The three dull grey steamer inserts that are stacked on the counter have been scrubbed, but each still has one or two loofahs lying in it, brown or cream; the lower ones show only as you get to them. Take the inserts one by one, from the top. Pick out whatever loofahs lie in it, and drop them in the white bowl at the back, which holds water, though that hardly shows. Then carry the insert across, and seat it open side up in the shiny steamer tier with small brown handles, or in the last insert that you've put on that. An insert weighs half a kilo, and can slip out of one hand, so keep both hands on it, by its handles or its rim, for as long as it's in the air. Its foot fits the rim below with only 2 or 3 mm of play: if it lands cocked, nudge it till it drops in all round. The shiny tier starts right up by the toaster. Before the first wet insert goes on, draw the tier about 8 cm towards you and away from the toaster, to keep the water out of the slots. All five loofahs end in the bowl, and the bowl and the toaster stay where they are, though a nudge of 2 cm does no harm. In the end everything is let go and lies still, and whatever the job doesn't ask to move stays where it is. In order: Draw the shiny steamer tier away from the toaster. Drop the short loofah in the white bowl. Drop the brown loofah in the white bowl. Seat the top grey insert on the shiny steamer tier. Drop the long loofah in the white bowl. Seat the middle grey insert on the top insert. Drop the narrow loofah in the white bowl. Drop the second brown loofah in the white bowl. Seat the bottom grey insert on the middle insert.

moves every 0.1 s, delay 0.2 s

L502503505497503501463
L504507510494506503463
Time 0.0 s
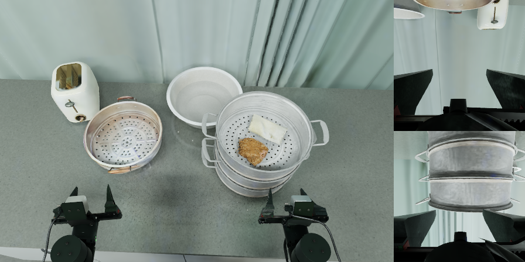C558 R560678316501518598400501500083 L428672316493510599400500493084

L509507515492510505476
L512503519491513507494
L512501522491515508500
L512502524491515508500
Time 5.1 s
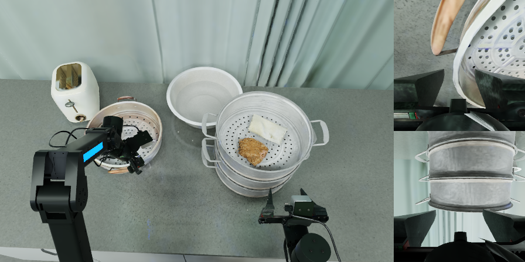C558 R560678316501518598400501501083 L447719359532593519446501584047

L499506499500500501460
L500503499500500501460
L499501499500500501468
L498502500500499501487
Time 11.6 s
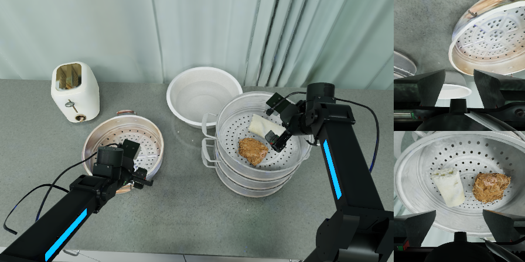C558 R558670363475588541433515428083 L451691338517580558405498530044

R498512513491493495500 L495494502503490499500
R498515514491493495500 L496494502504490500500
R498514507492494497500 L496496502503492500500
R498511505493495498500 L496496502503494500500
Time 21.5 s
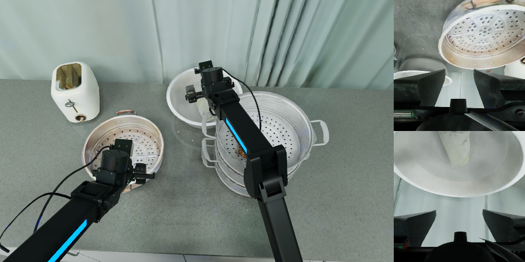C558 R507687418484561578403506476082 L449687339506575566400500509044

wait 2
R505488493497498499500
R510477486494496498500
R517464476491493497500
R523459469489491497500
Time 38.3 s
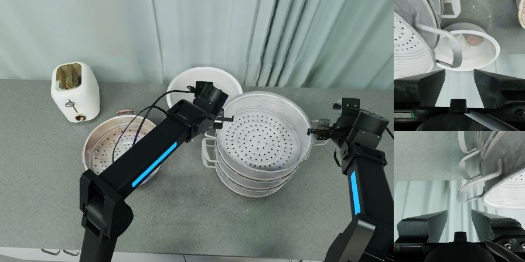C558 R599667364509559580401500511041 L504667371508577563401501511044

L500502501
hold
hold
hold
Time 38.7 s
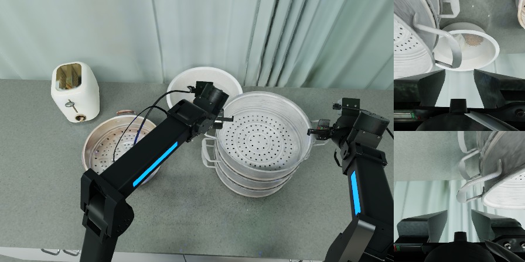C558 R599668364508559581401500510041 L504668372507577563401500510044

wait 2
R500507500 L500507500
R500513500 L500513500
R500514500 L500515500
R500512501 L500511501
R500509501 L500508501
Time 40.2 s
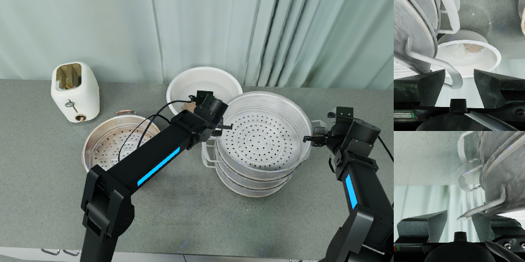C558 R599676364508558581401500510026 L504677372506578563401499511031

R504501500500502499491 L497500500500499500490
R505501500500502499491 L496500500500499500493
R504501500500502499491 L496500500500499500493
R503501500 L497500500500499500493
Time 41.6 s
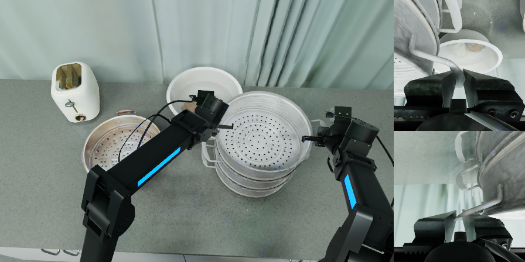C558 R597676364507558581400500509010 L505677372507577563401499511009

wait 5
R501492499 L499491500
R501483499 L499483500
R500472500 L499472500
R500462502 L499464503
R493466506504499499491 L491470504503499499493
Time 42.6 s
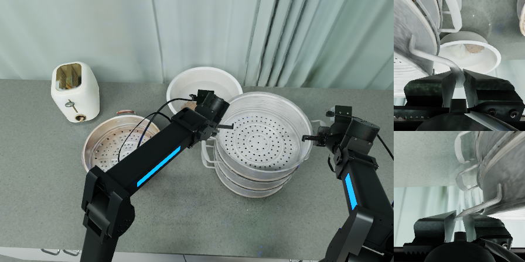C558 R597674363507561579400499509010 L504674370506580560401499511009

R484475508504498499491 L482479502503497500493
R472485510503496500491 L470488500502496500493
R466485512504495499491 L465489499503495500493
R465484513505495499491 L464489501505495499493
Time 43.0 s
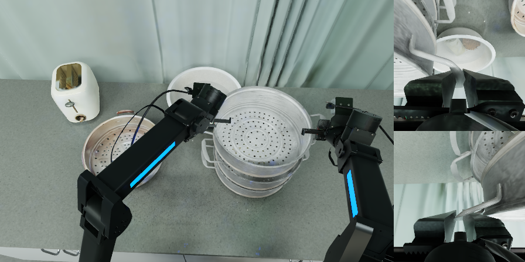C558 R591668364505562578400499508010 L499668369504580560400499508009

R466484514505495499491 L465489502505495499493
R465484514506495499491 L465488502505496500493
R464484514506495500491 L464487502505496500493
R465484514506494500491 L464488502505495500493
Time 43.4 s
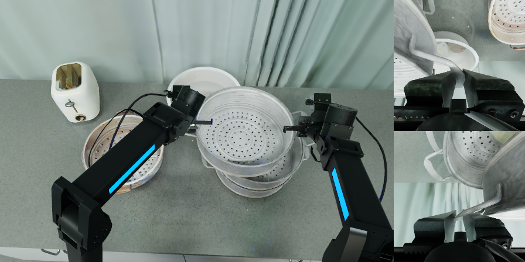C558 R577668368501562578400499502010 L485667366500580559400499502009

R465483515506494500491 L465488502505495500493
R464483515505494499491 L465488502505495500493
R463483514505494500491 L463488502505495500493
R464484513505495500491 L464488502505496500493
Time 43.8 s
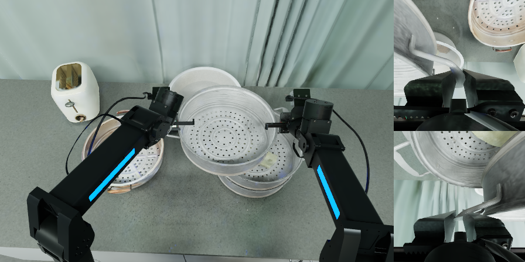C558 R564667371496562578400499496010 L471666364497580559400499496009

R464486513505495500491 L464489502505496500493
R464486513505494500491 L464489502505496500493
R464486513505494500491 L465489502505495500493
R464486513505494500491 L465489502505496501493
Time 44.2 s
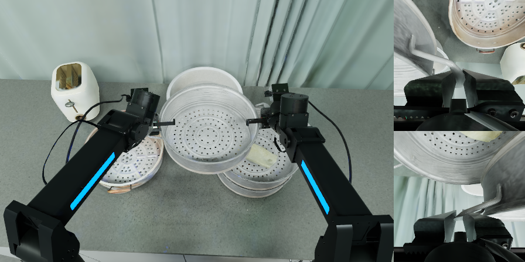C558 R550666375492562578400500490010 L458666363494580559400499490009

R463487513504494501491 L465489502505496501493
R463488512504494501491 L464490501505496501493
R463489512504494501491 L465491501505496501493
R463491512504494501491 L465493501505496501493
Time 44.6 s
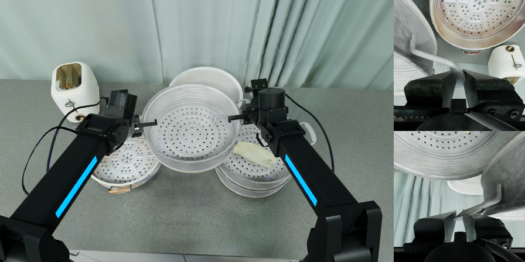C558 R536665379487562578401500484010 L445666361490580559401500484009

R464492512504495501491 L465493502505496501493
R464493512504495501491 L466494502505496502493
R464494512504495501491 L466495502505496502493
R465495512504494501491 L467497502505496502493
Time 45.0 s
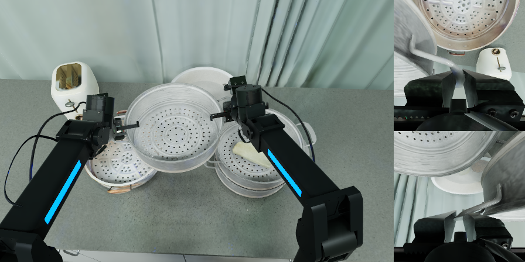C558 R522667382483562577402500478010 L433667359487581558402500479009

R464497512504494501491 L467499502505496502493
R465498512504494501491 L467500502505496502493
R464499512505494502491 L467501502506496502493
R465501512505494502491 L468502503506496502493
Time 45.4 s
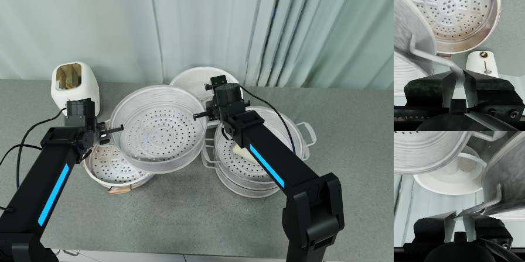C558 R510671385479562575404500472010 L421671356484581556404500473009

R465502513505494502491 L468503503506496503493
R466503513505495502491 L469504504506496503493
R466504512504495502491 L469506504506496503493
R468506512504495502491 L470507504506496503493
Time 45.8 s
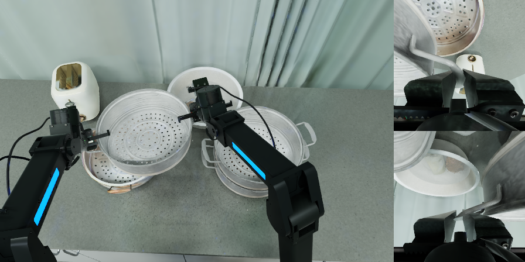C558 R497676388474562574406500467010 L410677354480581556406500467009

R468507512504495502491 L471509505505496503493
R468508512504495502491 L471509505505497503493
R468508512504495502491 L472509505506497503493
R479500509504496502491 L481502506506498503493
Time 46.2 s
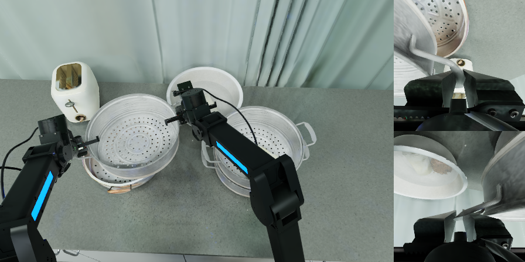C558 R485684391470562572408500462010 L401684352477581554408500462009

R483499509504497502491 L483500508506499503493
R482498510504497502491 L482500508506498503493
R480501509504496502491 L481502507505498503493
R486499506503497502491 L486499507504499503493
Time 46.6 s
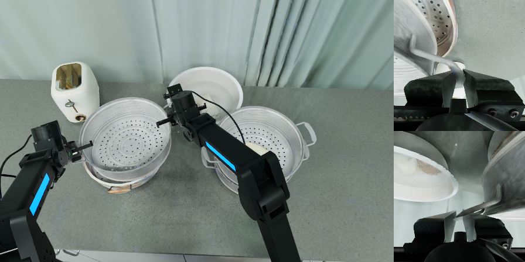C558 R478688393468561572409501458010 L395689351475580554409500458009

R488495506503497502491 L487496508505499503493
R487494507504497502491 L487495508506499503493
R488495506503497502491 L487496507505499503493
R489496505503497502491 L488496507505500503493
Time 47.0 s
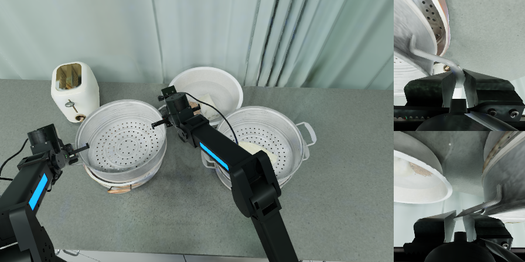C558 R474691394466561571410501457010 L392692350474580553410500456009

R490495505503498503491 L489495508505500503493
R490494506503498503491 L489495508505500503493
R490494506503497503491 L489495508505500503493
R491493506503497502491 L490494508505500503493
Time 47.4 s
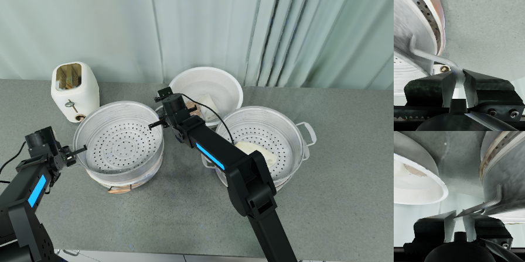C558 R471693394466562571410501456010 L390694350473581553411500455009

R494492505503498502491 L493493508505500503493
R496491504503498502491 L494491509505500503493
R497491504502498503491 L495491509504501503493
R497491504502498503491 L495491509504501503493
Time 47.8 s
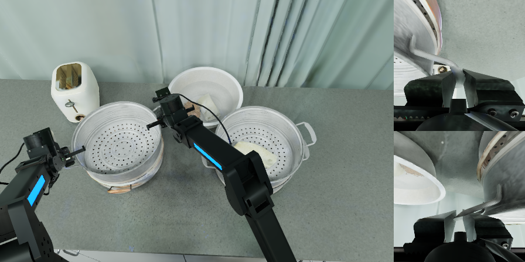C558 R470694395465561571411501455010 L389695349473580553411500455009

R497491504502498503491 L495491509504501503493
R497491504502498503491 L495491508504501503493
R497492503502498502491 L495492507503500502493
R497495501 L496495504
R498498500 L498498501
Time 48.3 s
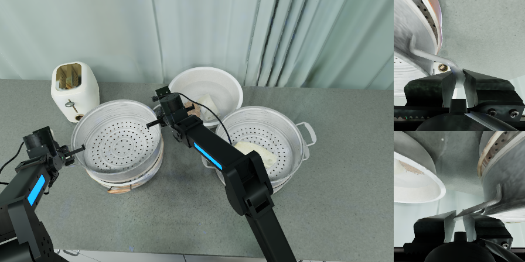C558 R470692396465560572411501455010 L388693351472579555411500455009

R498499499
R498499499
R498499499
R498499499
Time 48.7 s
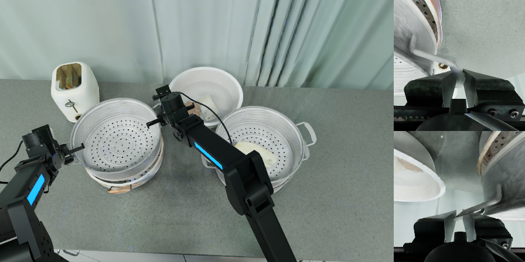C558 R470692396464559572411500454010 L388693352472578556410500456009

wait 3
R499504499 L499504500
R499509500 L499509500
R499512499 L499513499
R499514499 L500513498
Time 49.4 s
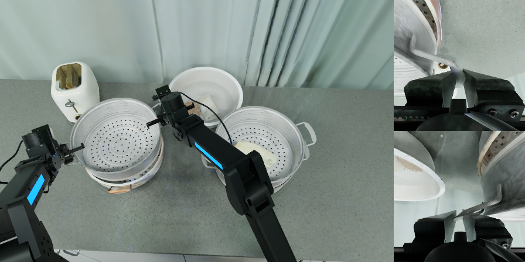C558 R469692396463559572411501454010 L387693352472577557410500455009

R499513499 L500512498
R499509499 L500507499
R499509499 L500507498
R499510499 L500509498
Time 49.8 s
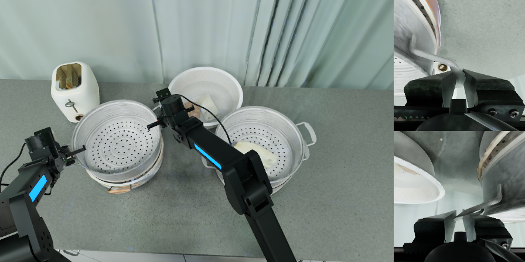C558 R469695396463559572411501454010 L387697352472578556411500455009

R500512499 L501511498
R500511499 L501509498
R500507499 L501505498
R500504499 L501503498
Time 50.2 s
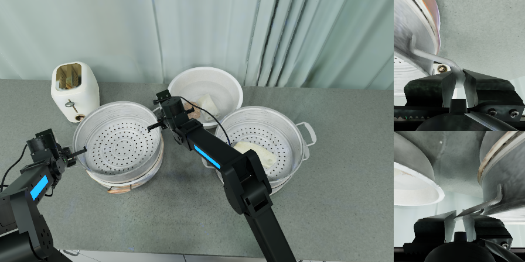C558 R469698396463559572411501454010 L387699352472578556411500455009

R500505499 L501503498
R500504499 L501503498
R500504499 L501503498
R500504499 L501503498
R500503499 L501502499
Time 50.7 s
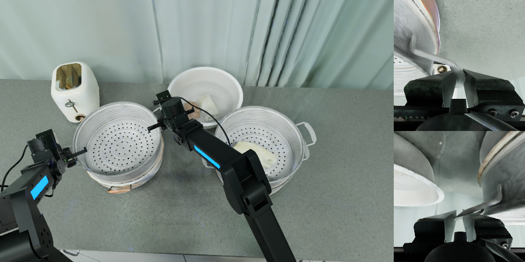C558 R469698396463559572412501453010 L387699352472578556411500455009

R500503499
R500502500
R500502499
R500502499
R500502499
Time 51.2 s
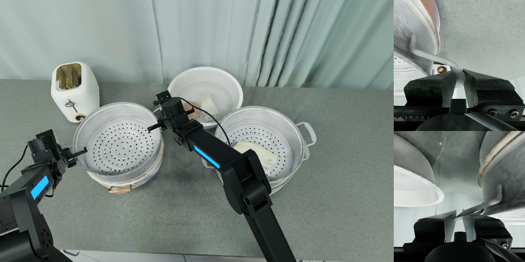C558 R469698396463559572411501453010 L387699352471578556411500455009

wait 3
R500501500500501500531 L500501499500500500533
R500501500500501500531 L500501499500500500533
R499500499500499500524 L503500501500503499524
R494502495499496500505 L509501503500506498506
R493502494499495500500 L510501503500506498500
R494501495499496500500 L507501502500504498500
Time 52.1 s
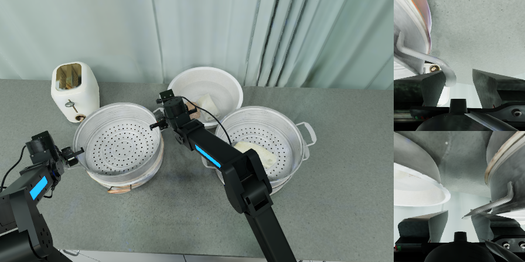C558 R472698398466558574409501458040 L385699351468577555413499451040

R496501497 L504501501
R502489494498500500500 L504493497500503500500
R508477489496501501500 L504485495499504502500
R517470487495503501500 L505481493499505502500
